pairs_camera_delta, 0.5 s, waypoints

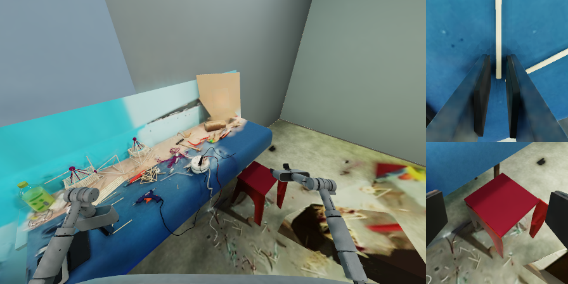R 417 180 913, 0 1 100, 100 -3 0, 88. L -513 441 716, 2 81 59, 97 -16 19, 13. Base. Camera 783, -2 -81 -59

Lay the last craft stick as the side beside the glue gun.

R: rotation rx=+0.0 ry=-0.1 rz=+0.0 | L: position x=-5 y=-28 z=-7 rotation rx=-0.2 ry=+2.2 rz=+1.5 grip=-1
